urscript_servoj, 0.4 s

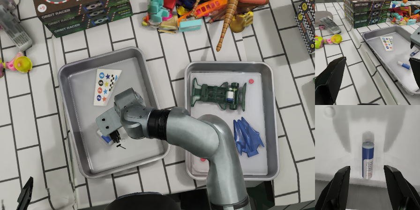R joints -124 -18 101 16 49 46 58, 275 28 29, 0 0 -100, 94 34 0, 39. L joints 8 44 98 -44 -35 86 -83, 151 287 176, 91 -34 -25, -34 -94 7, 82. Camera 159 -17 779, 18 -2 -98, -10 -100 0
servoj([-2.1559, -0.3067, 1.7630, 0.2736, 0.8591, 0.8030, 1.0194]) # right
rq_move(133) # right
servoj([0.1309, 0.7603, 1.7131, -0.7702, -0.6077, 1.4965, -1.4550]) # left
rq_move(0) # left

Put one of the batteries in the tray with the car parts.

servoj([-2.1165, -0.2870, 1.7716, 0.2866, 0.8444, 0.7880, 0.9888]) # right
rq_move(136) # right
